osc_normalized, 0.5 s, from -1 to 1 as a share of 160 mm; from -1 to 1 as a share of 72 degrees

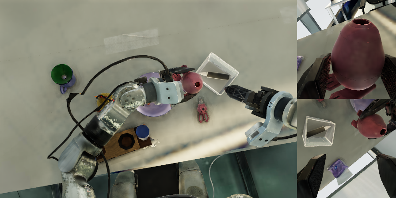R 260 -211 213, 52 41 -75, 21 79 58, 65. L 315 -123 152, 15 -96 -24, -92 -5 -39, 54. Camera 146 16 822, 21 -3 -98, -16 -99 0

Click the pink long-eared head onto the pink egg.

[-0.045, 0.100, -0.368, -0.141, 0.022, 0.102, -0.61, 0.000, 0.000, 0.000, 0.000, 0.000, 0.000, 0.68]
